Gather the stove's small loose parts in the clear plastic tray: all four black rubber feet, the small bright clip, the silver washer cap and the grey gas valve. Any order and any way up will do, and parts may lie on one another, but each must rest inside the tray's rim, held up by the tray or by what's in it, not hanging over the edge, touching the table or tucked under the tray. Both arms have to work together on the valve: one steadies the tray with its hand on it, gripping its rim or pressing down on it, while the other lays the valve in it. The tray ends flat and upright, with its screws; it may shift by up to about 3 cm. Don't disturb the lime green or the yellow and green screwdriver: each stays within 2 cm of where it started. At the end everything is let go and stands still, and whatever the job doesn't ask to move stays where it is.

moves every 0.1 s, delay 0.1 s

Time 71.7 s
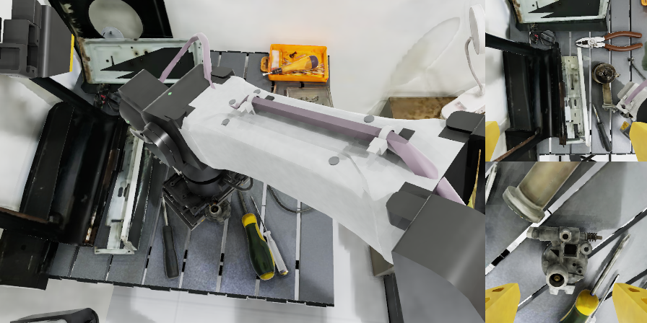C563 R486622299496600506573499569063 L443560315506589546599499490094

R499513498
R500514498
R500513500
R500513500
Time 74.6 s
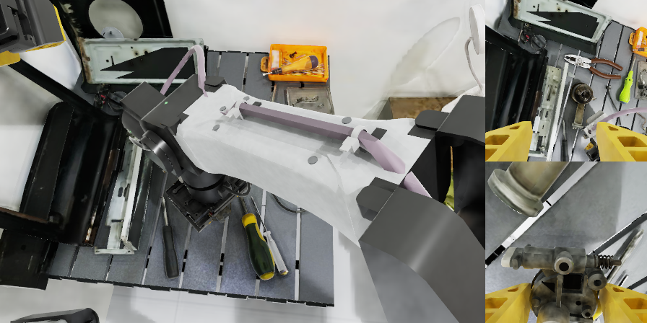C563 R487624298499600503573499569046 L445561320511585551595476519041

R521465539506519506490 L513508506498482483476
R527472544506521505490 L514507505499482483483
R524476539505518504490 L512506503499485485492
R523476539505518504490 L512505502499486486487
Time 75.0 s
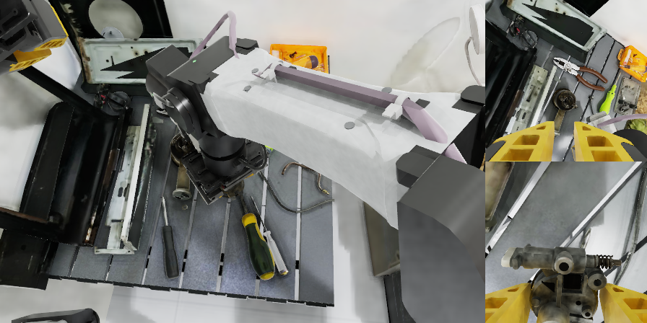C563 R494621306498600504583500555046 L448564323514584552586463535013

R524479540505519503490 L513503502500486487487
R523482537504517502490 L513503501500488489500
R525486537503518501490 L518508502500489490500
R527488538503519501490 L522512504500490491500
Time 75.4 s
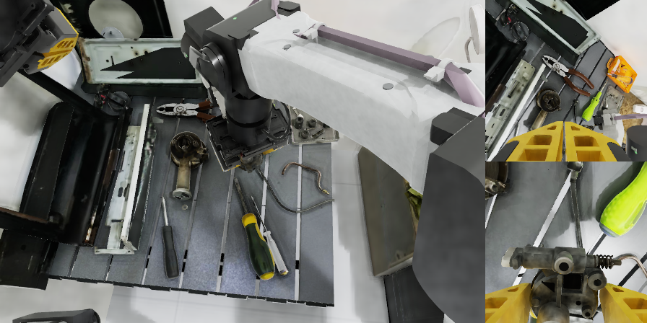C563 R501618316498600505592500539046 L451566325517582555577454545000

R525487536504517501490 L521514503499491492500
R526487536504517501490 L523518502499489492500
R525486536504517501490 L527521501499488492500
R526487536504518500490 L530524499499487492500
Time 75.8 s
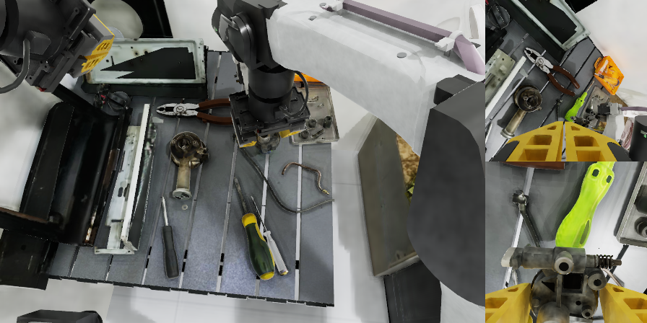C563 R509618325498600505597500523046 L460571328521580557569447549000

R528488537504516500490 L529525499498485492500
R529489537504513500490 L529526499499484492500
R530489537504510500490 L528526500499484492500
R531491538504507500490 L527527499499484492500
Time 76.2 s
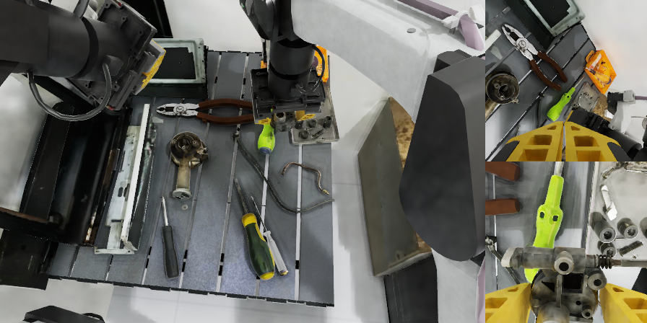C563 R516619335499600506600500508046 L473580329523578558560441554000

R532492539504504500490 L527527500499483492500
R533493540504501499490 L528529500498484493500
R528502531504499499490 L528532502497484493500
R522509523503498499490 L527535502496484493500
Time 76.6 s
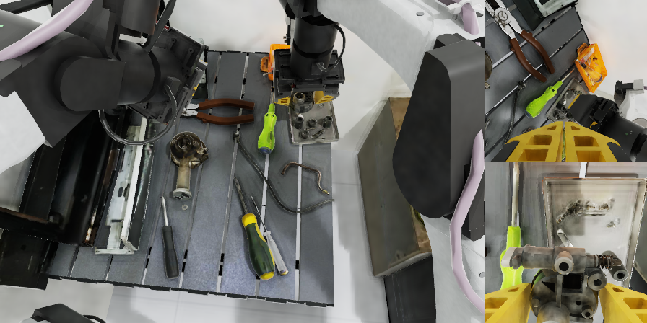C563 R525621345500600505600500501046 L485586329524575562548435559000

R517515517502498499490 L526535502497484493500
R513509512 L526535502497484493500
R511500509 L526535502497484494500
R509493507 L525536501498484494500
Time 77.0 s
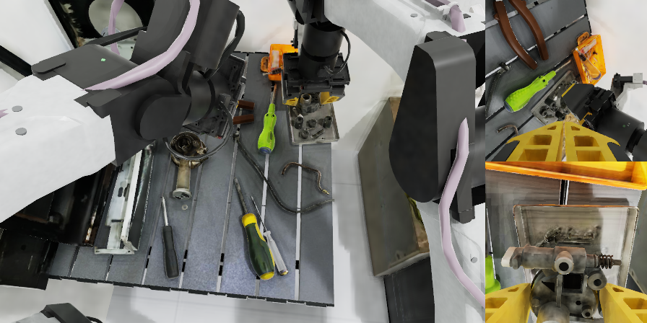C563 R528627349500600505600500502046 L495595330524573563537433564000

R508491507503499500490 L525537501498486495500
R508491507503500500490 L523538501498488497500
R508491507503500500490 L523538502498489498500
R507491507503500500490 L522539502499491499500
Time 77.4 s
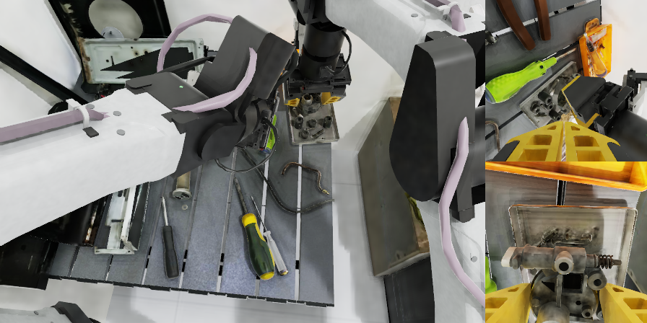C563 R529628349500600505600500503046 L508606332523572565524431568000

R504491506503500500490 L521537501499493500500
R501491505503500500490 L517533501499495502500
R500492504503500500490 L514527501500496502500
R500492504 L513519503501497501500
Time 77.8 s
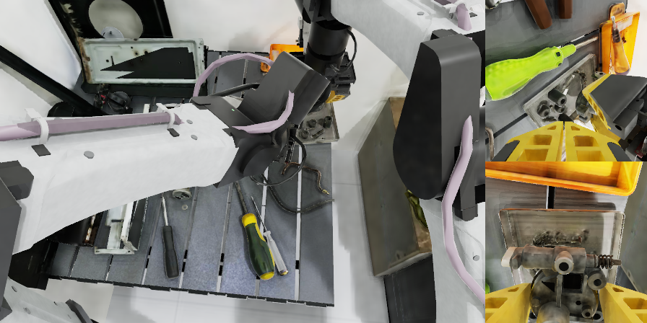C563 R530628349500600505600500503046 L515617332521573565521432571000

R500493503 L512513504502497501500
R500493502 L511510504
R500495501 L510507505
R500495500 L510504505
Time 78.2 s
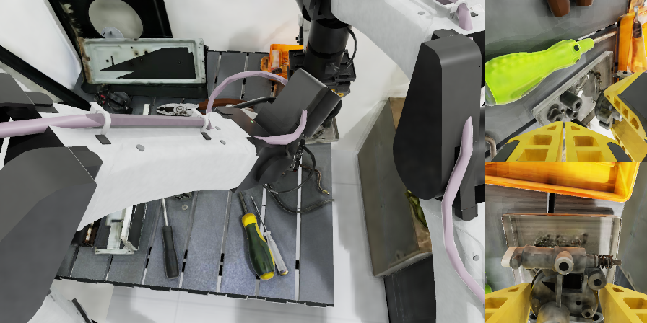C563 R530627350500600506600499503046 L518624332519574564521433571000

R499495500 L509504505
R499495500 L509504505
R499496500 L509505504
R499497500 L509504504
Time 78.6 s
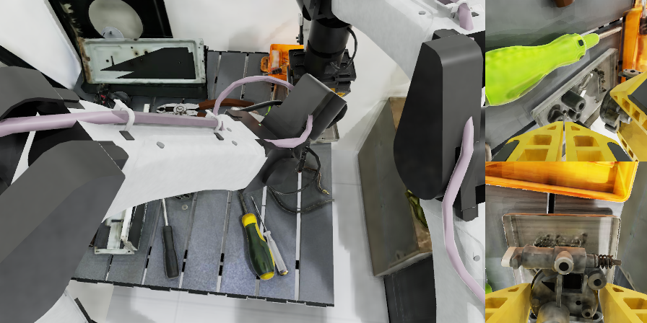C563 R530626350500600507600499503046 L520626332519574565520433571000

L507502503
L506499503
L505498503
L504498503
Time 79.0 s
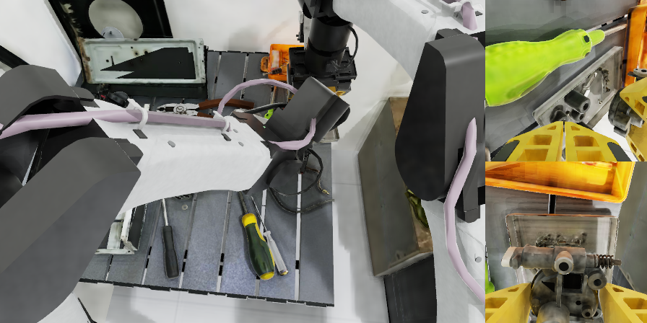C563 R530626350500600507600500503046 L521627332519574564520433571000

L504498503
L504498503
L503499503
L502499502
hold
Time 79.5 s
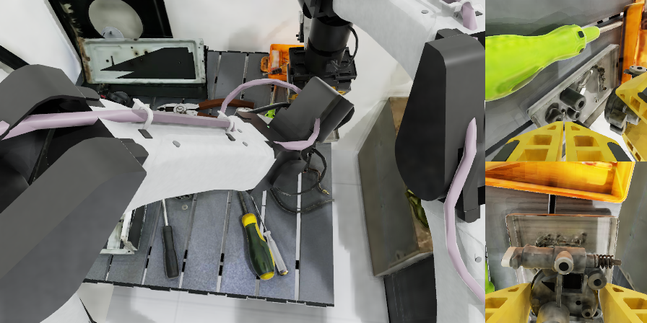C563 R530626350500600507600500503046 L522627333518573566520432570000

hold
hold
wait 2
L500506500
L500511500
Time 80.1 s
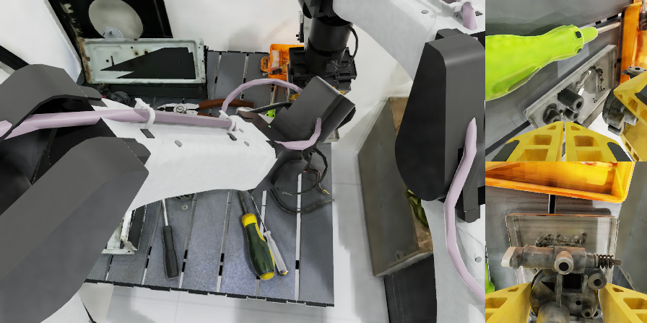C563 R530626350500600507600500503046 L522626334518573566519431570000

L499516499
L497519497
L495521495
L493524494497500502500
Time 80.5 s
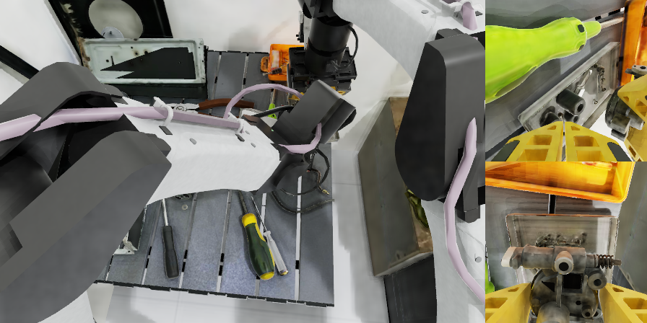C563 R530626350500600507600500503046 L524629335519571568518430569000

R501505500 L492521492497500503500
R501509500 L491516492497500503500
R500512498 L492512493497501502500
R501513495 L492512493497501502500
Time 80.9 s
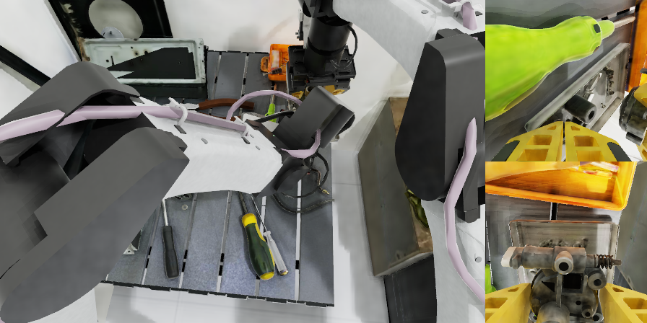C563 R530626352500600510600500503046 L524631335519571568518430569000

R502514494497500499490 L492512492497501502500
R501514495 L492512492497501502500
R501516494 L492511493497501503500
R502517494497500499490 L492511493496501503500
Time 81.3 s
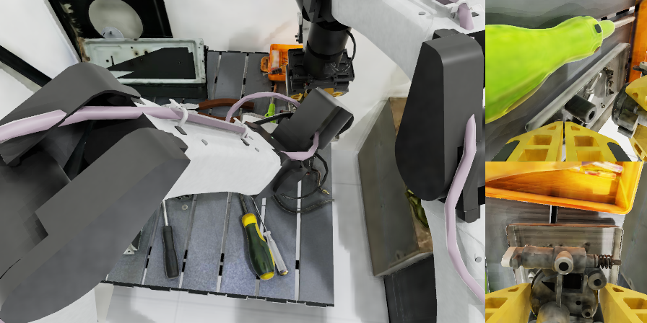C563 R530628352500600510600500503046 L524632335520570568517429568000

R502514494497500499490 L492511493496501503500
R502512494497500499490 L492511493496501503500
R502511494497500499490 L493510494497501502500
R502510494497500499490 L493509494497501502500
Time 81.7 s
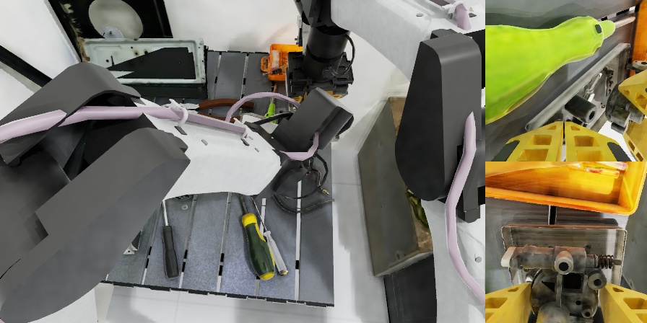C563 R530629352500599510600500503046 L524632335520570568517429568000

R502510494497500499490 L493510493496501503500
R501510494497500499490 L493510493496501503500
R501508495 L494509494497501502500
R501506497 L494509494497501502500
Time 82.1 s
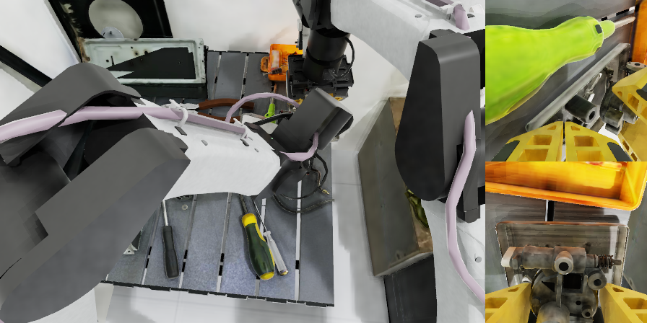C563 R530630351500600509600500503046 L524632335520570568517429568000

R501505498 L493509494497501503500
R500504499 L493510493496501503500
R500504499 L493509494497501503500
R500503500 L494509494497501502500
R500503500 L494509494497501502500
R500503500 L493510494497501503500
R500503500 L493510493496501503500
R500503500 L493510493496501503500
R500503500 L494509494497501502500
R500503500 L494509494497501502500
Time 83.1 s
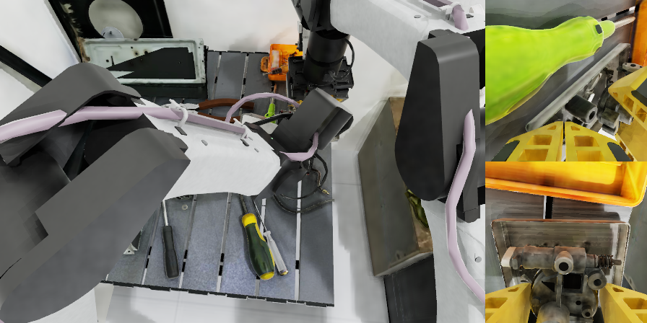C563 R530631350500600508600499503046 L524632335520570568517429568000

L493509494497501503500
L493510493496501503500
L493509494497501503500
R500500500500500500514 L494509494497501502500
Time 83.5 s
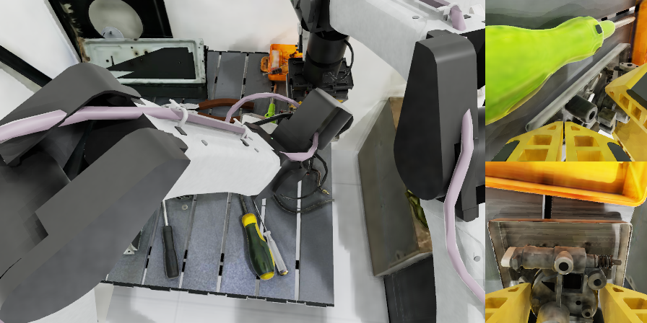C563 R531631350500600508600499503046 L524632335520570568517429568000

R500499500500500500511 L494509494497501502500
R499493503502500501508 L493510494497501503500
R499487506503499501500 L493510493496501503500
R499479505503499501500 L493510493496501503500
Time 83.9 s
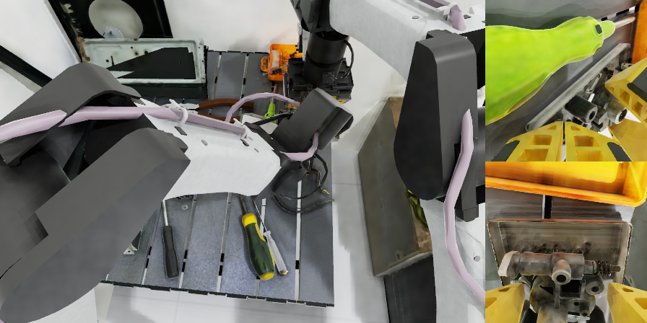C563 R530631350500600508600499503056 L524632335520570568517429568000

R498471503503499501500 L494509494497501502500
R498467500 L493495494497501502500
R499463500503499501500 L493480494497501503500
R499464501504500501500 L486468494497502503500
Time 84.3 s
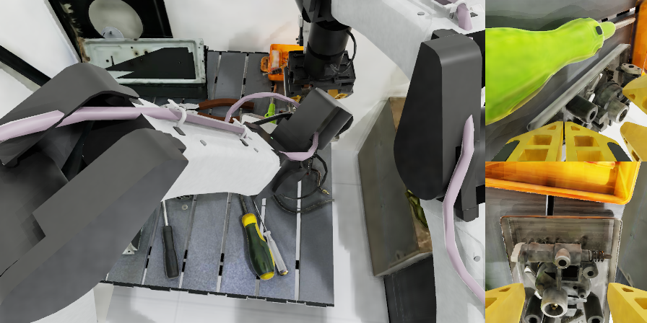C563 R531627350501600507600499503056 L522632334518572567518431570000

R498466501505500502500 L486455499500504501500
R498468500505500502500 L486445503503506499500
R498467499505500502500 L481441506505507499500
R498465500506500502500 L477444505505508500500
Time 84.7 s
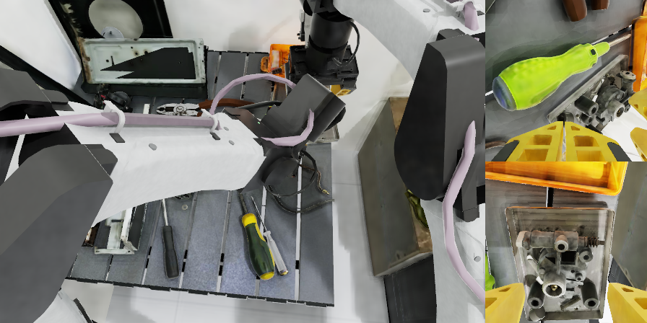C563 R531624349501600505600499503056 L516624330515577562525437573000

R498464500506500502500 L474450502504508502500
R498467500506500502500 L481463501503507501500
R497469498506500502500 L480465500503509502500
R496471495505499502500 L475464499503511504500
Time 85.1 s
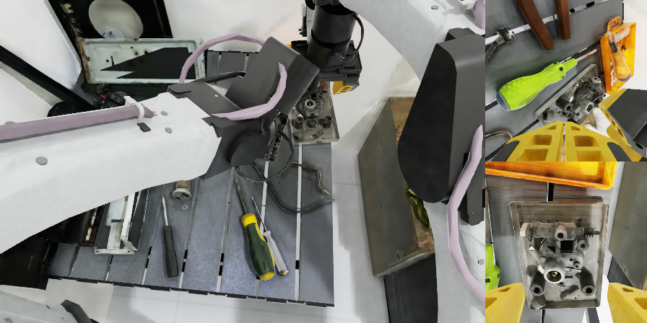C563 R531620349501600506600499502056 L508613330516577562531437571000

R496472491503499501500 L470459499503513506500
R496477491 L479463501505511503500
R493480490502499501464 L480463501505512504500
R491480490503499501464 L476462500504514505500
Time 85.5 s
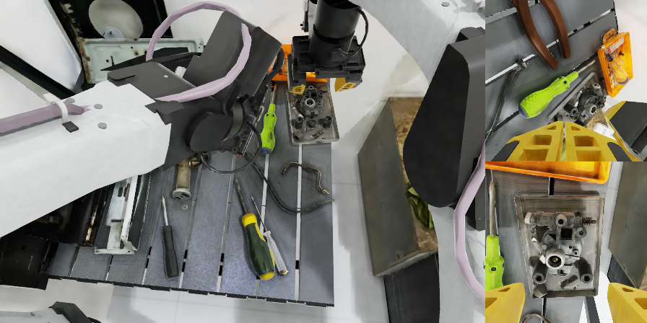C563 R531617348501600506600499502056 L499606329516579559540440569000

R490478488503499501483 L470457500504515506500
R492479490503499501500 L481457504507513503500
R489481487505500501500 L483454505508514503500
R486484483506500501500 L479454504507515504500
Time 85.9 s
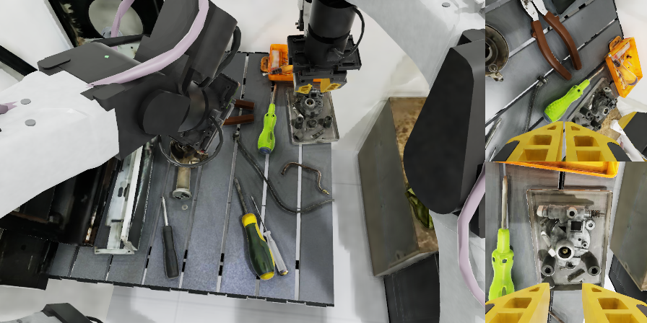C563 R529615346501600507600499503021 L489601327515582555553447566000

R482483481508500501500 L472450503507515505500
R485482484507500501500 L481454505508513503500
R482484482508501501500 L481454504508514504500
R478488479509502500500 L477455502507515505500
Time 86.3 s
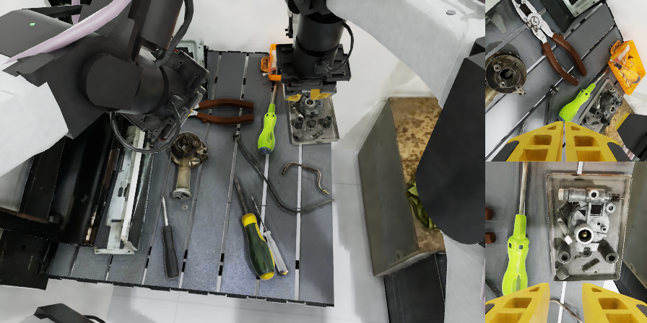C563 R524614342500599513600500503021 L480593326514584552564452560000

R473489473509502500500 L471451501508516506500
R478488478507501500500 L480455503509514504500
R480488478507502501500 L480455502509515504500
R479489478509503501500 L476456500508516506500
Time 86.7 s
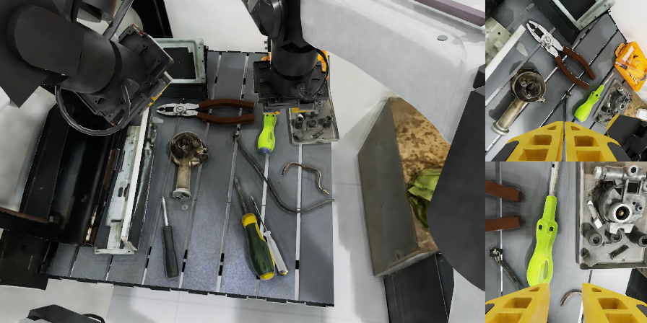C563 R515614335500598520600499503021 L470586325514586549573458554000

R474490473510503501500 L470453499508517507500
R479489478508502501500 L480459501509515505500
R480489478508503500500 L483461500509516505500
R478491477510504500500 L480463496508516506500
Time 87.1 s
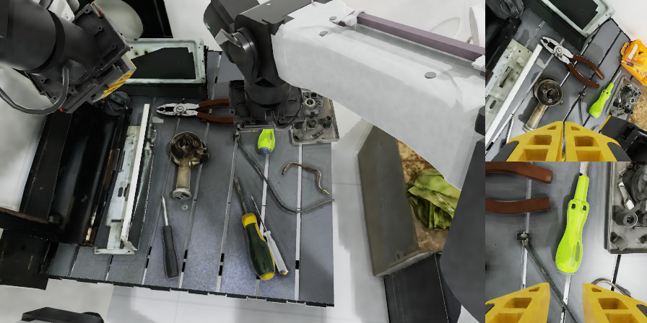C563 R507615328500596527600499502021 L461578324513587547581463545000

R474491473510503500500 L476461496508515507500
R471490470511503501500 L481464497508516508500
R472490472512504501500 L485469497508517509500
R475490474512505501500 L488474498507517509500
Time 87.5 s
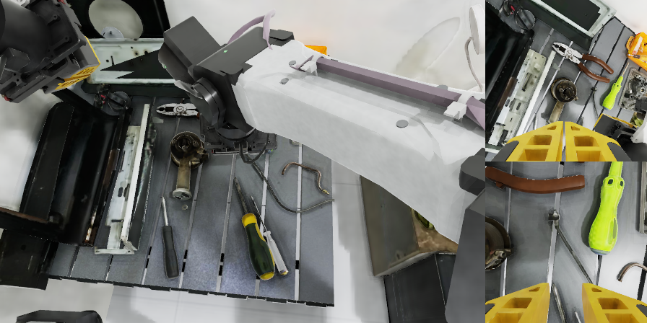C563 R498615321500594533600499502021 L454572321513588546587468537000

R476494474511505501500 L488476498506517510500
R477498474511505500500 L488477498506517510500
R477500475511505500500 L488477497506517510500
R475502475510504501500 L489478496506517511500
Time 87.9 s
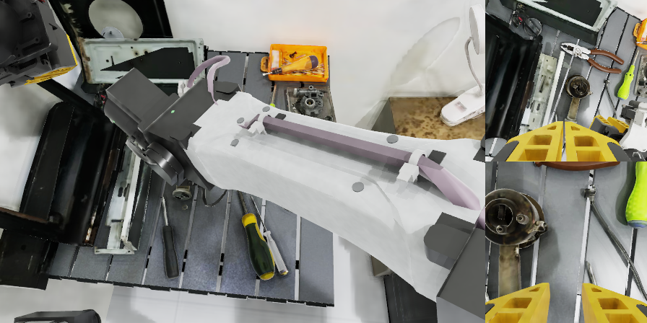C563 R485616311501590544600499501021 L449568319511589544595478521000

R477506478508504501500 L490479496506517510500
R482510480506504499500 L491480497506515509500
R487511484505504499500 L491482498506513508500
R490509488504504499500 L493483499506511507500
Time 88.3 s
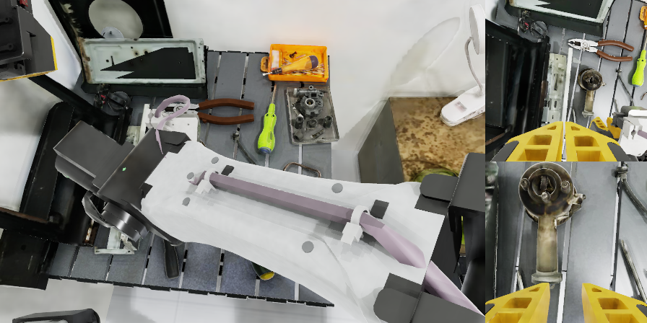C563 R477618303500587550600500500021 L446566317509590543599486507000

R492507491504503500500 L493483498505510507500
R493506493504502500500 L494483498505509506500
R494505493504501500500 L493484499505507506500
R495504493503501499500 L493485499505506505500
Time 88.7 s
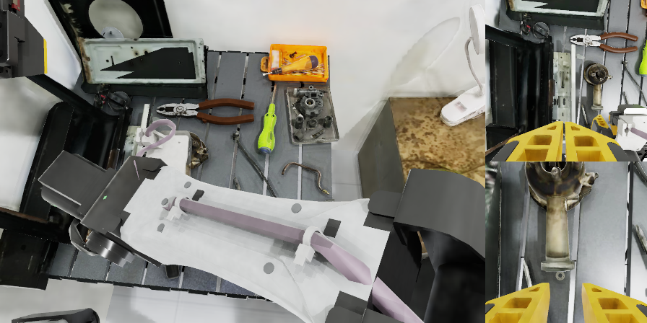C563 R474621300501586551600500498021 L445564316509590542600491499000

R497506493 L493486499505505505500
R497506494 L494486499506505505500
R497505494 L494485499506505505500
R497503495 L494485499505504504500
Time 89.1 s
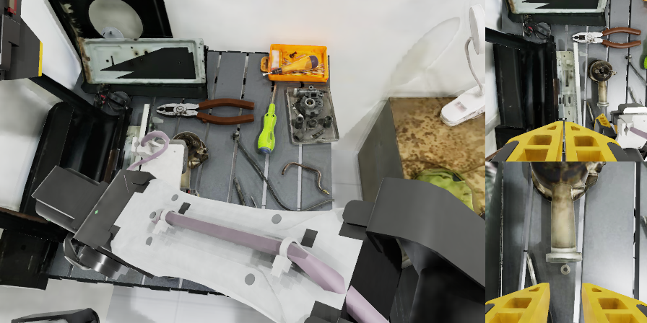C563 R472623298502585552600499497021 L444564315508591542600495493000

R498501496 L495485499505502503500
R499500498 L495485500506501502500
L496486501505501501500
L496487501505500501500
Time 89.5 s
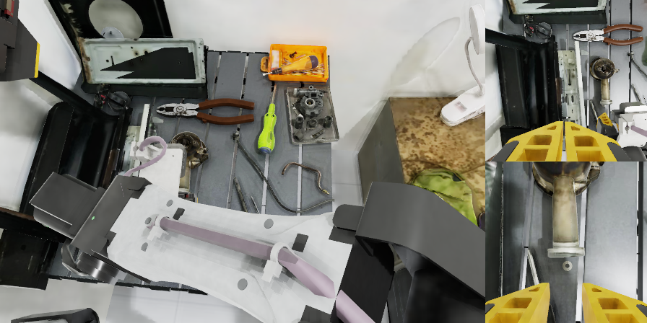C563 R472623297502585552600499497021 L444564315507591541599497490000

L497487501506500501500
L498490501505500501500
L499491500504500501500
L499492499503500500500
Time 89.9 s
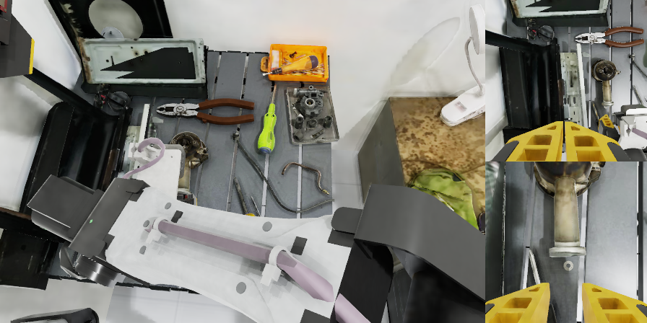C563 R471623297502584553600499497021 L443562315506590543599498490000

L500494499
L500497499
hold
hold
